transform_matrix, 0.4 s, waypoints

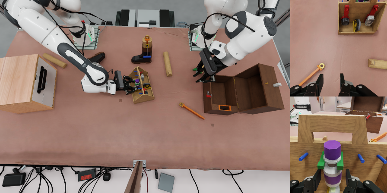R 463 -31 102, -23 88 -42, 97 26 1, 52. L 498 321 285, 9 -36 -93, -97 -24 0, 36. Camera 836 32 936, -32 -1 -95, -2 100 0
right matrix: -0.115 0.967 -0.228 0.463 0.401 0.256 0.880 -0.031 0.909 0.010 -0.417 0.102; gripper: 0.052
left matrix: 0.222 -0.971 0.088 0.498 -0.902 -0.239 -0.360 0.321 0.370 0.000 -0.929 0.285; gripper: 0.036

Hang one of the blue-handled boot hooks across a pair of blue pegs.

right matrix: -0.114 0.966 -0.231 0.473 0.404 0.257 0.878 -0.070 0.907 0.007 -0.420 0.120
left matrix: -0.016 -1.000 -0.015 0.472 -0.909 0.021 -0.416 0.290 0.416 0.007 -0.909 0.285
